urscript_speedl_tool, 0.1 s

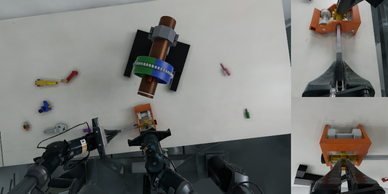R 0 630 -113, -13 90 41, -97 -3 -25, 10. L -144 645 -142, 67 73 14, 26 -5 -96, 11. Camera 696, -1 100 2, 100 1 0

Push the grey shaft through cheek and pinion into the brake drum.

speedl(in_tool([0.000, 0.000, 0.000, 0.00, 0.00, 0.00]), a=5) # right
rq_move(255) # right
speedl(in_tool([0.008, 0.000, 0.008, 0.00, 0.00, 0.00]), a=5) # left
rq_move(255) # left
